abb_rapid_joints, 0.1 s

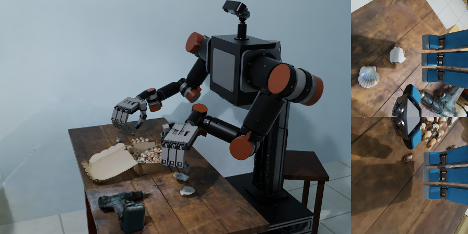R joints 115 -71 53 66 -51 17 -107, 473 -320 46, -3 -3 -100, -99 -12 3, 17, tips -99 -69 133, -90 -97 126, -64 -112 121, -39 -129 119. L joints -112 -99 -44 83 -111 98 -74, 480 343 138, -9 -8 -99, 21 97 -10, 15, tips -99 72 131, -88 97 123, -61 110 119, -34 124 112. Camera 948 1675 859, -32 -88 -34, -94 34 0
T_ROB_R: MoveAbsJ [115.3,-71.0,53.3,66.2,-50.5,17.0,-106.6], vmax, fine, tool0;
T_ROB_R: g_MoveTo 16.6;
T_ROB_R: Set_thumb [-98.8,-69.3,133.2];
T_ROB_R: Set_index [-90.0,-97.3,126.4];
T_ROB_R: Set_middle [-63.8,-111.9,121.4];
T_ROB_R: Set_ring [-39.2,-129.1,118.9];
T_ROB_L: MoveAbsJ [-112.2,-98.8,-44.4,82.9,-111.4,98.1,-74.3], vmax, fine, tool0;
T_ROB_L: g_MoveTo 14.6;
T_ROB_L: Set_thumb [-99.3,72.3,131.0];
T_ROB_L: Set_index [-87.6,96.7,122.9];
T_ROB_L: Set_middle [-60.6,109.8,119.4];
T_ROB_L: Set_ring [-34.3,123.6,112.4];

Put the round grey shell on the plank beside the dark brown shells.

T_ROB_R: MoveAbsJ [114.4,-73.4,56.1,62.7,-49.7,19.7,-110.8], vmax, fine, tool0;
T_ROB_R: g_MoveTo 17.8;
T_ROB_R: Set_thumb [-98.8,-69.4,133.1];
T_ROB_R: Set_index [-89.7,-96.9,126.1];
T_ROB_R: Set_middle [-63.5,-111.4,121.0];
T_ROB_R: Set_ring [-38.9,-128.5,118.5];
T_ROB_L: g_MoveTo 16.0;
T_ROB_L: Set_thumb [-98.6,72.8,130.6];
T_ROB_L: Set_index [-87.5,96.6,122.8];
T_ROB_L: Set_middle [-60.5,109.7,119.3];
T_ROB_L: Set_ring [-34.2,123.4,112.2];
